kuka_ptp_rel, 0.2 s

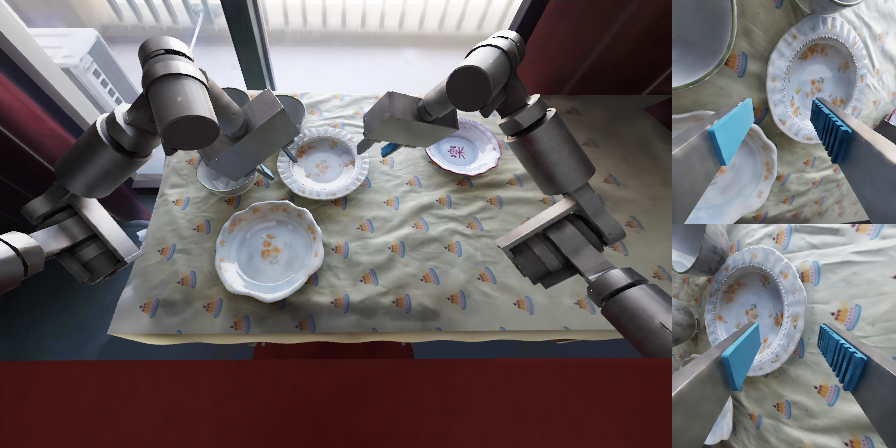R joints 158 -98 47 64 45 -89 -137, 496 -88 89, 28 40 -87, 17 -92 -36, 52. L joints -136 -94 148 -99 -28 104 -101, 441 108 102, 31 -21 -93, 48 -81 34, 52. Torso joints 57. Base. Head 0 62. Camera 61 0 569, 47 -1 -88, 0 -100 1

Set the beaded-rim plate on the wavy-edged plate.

R: PTP_REL {A1 0.19, A2 -0.06, A3 -0.30, A4 -0.59, A5 -0.19, A6 0.33, A7 -0.29}
R: GRIP(51.6)
L: PTP_REL {A1 1.49, A2 -1.29, A3 -1.39, A4 0.21, A5 2.20, A6 0.90, A7 1.84}
L: GRIP(52.4)
